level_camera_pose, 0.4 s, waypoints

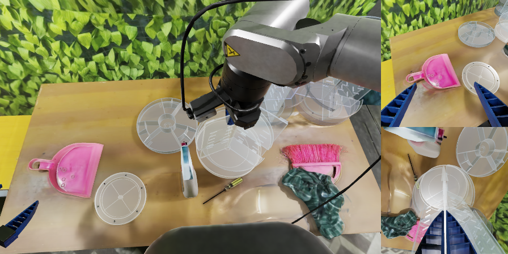R 101 495 274, -2 100 5, -36 -5 93, 2. L -408 541 92, 30 58 76, 94 -1 -35, 102. Camera 754, 0 89 46, 100 0 0
R525624318498600505464495593002 L398635273530558576594499465102

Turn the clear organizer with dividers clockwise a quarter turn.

R523623322499600506493494600000
